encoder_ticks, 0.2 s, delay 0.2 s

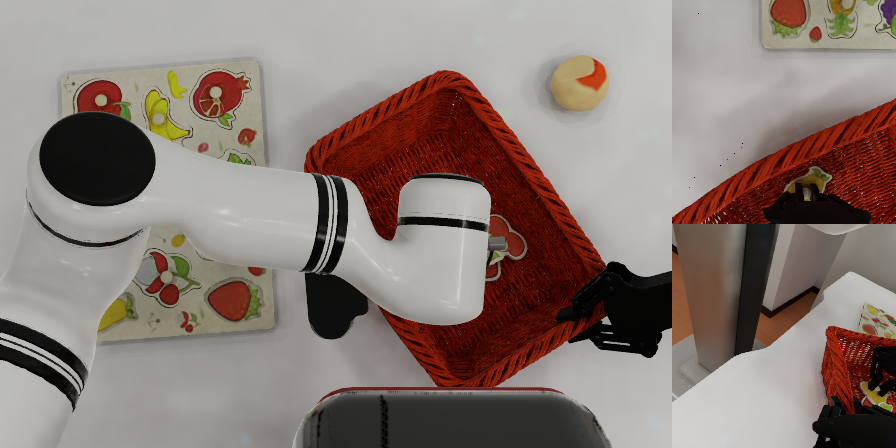R joints 15 76 -125 -72 -65 -73 40, 174 -174 80, -19 72 -67, 81 51 31, 14. L joints -80 -116 -26 -73 -63 66 -10, 236 -52 27, 5 -16 -99, 100 5 4, 11. Camera 139 39 851, 17 2 -99, 1 -100 -2
2221,2909,622,1225,1312,1216,2506,14,1132,727,1750,1216,1330,2800,1933,11

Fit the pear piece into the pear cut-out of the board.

2221,2909,622,1225,1312,1216,2506,10,1129,735,1746,1203,1328,2807,1929,1
